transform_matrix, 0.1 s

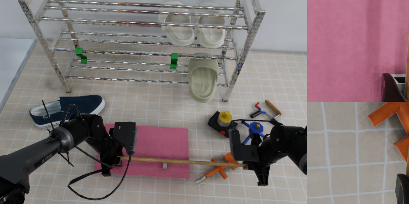R 290 -253 71, 9 9 -99, 100 2 9, 9. L 281 142 52, -1 -24 -97, -100 -2 1, 22. Camera 10 11 764, 58 5 -81, 8 -100 0
right matrix: -0.029 0.996 0.089 0.290 0.996 0.022 0.086 -0.253 0.083 0.092 -0.992 0.071; gripper: 0.009
left matrix: 0.022 -1.000 -0.008 0.281 -0.971 -0.020 -0.239 0.142 0.239 0.013 -0.971 0.052; gripper: 0.022

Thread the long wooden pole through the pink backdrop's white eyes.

right matrix: -0.025 0.994 0.106 0.283 0.996 0.016 0.085 -0.275 0.083 0.108 -0.991 0.079; gripper: 0.000
left matrix: 0.006 -1.000 0.007 0.279 -0.973 -0.007 -0.231 0.146 0.231 -0.005 -0.973 0.057; gripper: 0.000
